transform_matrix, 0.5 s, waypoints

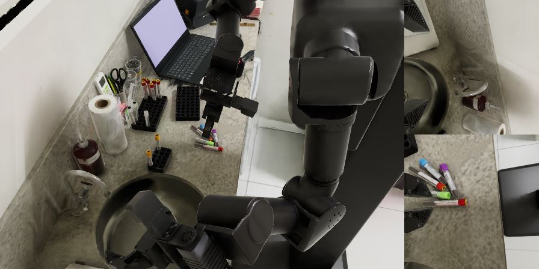R 273 -28 68, 17 -2 -98, 8 100 0, 18. L 376 442 241, 76 -31 -58, -38 -92 -1, 103. Camera 145 741 932, 12 -66 -74, -98 -18 0
right matrix: -0.982 0.078 0.172 0.273 0.077 0.997 -0.015 -0.028 -0.173 -0.002 -0.985 0.068; gripper: 0.018
left matrix: 0.532 -0.382 0.756 0.376 -0.228 -0.924 -0.307 0.442 0.815 -0.009 -0.579 0.241; gripper: 0.103

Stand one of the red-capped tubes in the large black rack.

right matrix: -0.985 0.058 0.164 0.276 0.058 0.998 -0.008 -0.023 -0.164 0.002 -0.986 0.016
